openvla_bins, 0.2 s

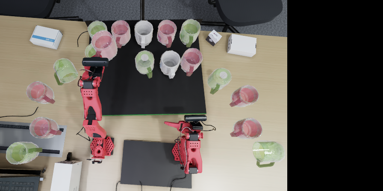R 184 124 865, 0 -18 98, 98 19 3, 116. L -190 -155 745, 2 -72 69, 100 2 -1, 12. Camera 919, 0 -25 -97

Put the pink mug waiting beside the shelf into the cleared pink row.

128 128 128 128 128 128 255 145 123 137 126 132 142 0
